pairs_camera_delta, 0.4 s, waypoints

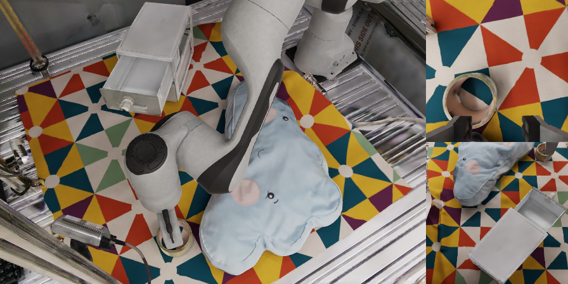R -109 158 763, -1 50 87, -31 -83 47, 45. Camera 869, 1 -50 -87

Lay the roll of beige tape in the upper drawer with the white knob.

position x=+0 y=+41 z=+67 rotation rx=-0.2 ry=+0.4 rz=+0.3 grip=+1
